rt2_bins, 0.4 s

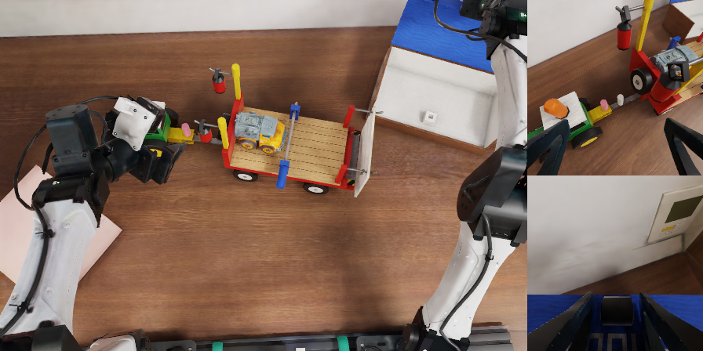R 616 -419 263, 79 -31 -54, -37 -93 -1, 43. L 380 196 195, 66 -49 -57, -60 -80 -1, 90. Camera 23 28 898, 36 -2 -93, -4 -100 0

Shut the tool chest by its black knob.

0 128 128 129 128 128 127 172 134 145 124 134 139 165 23
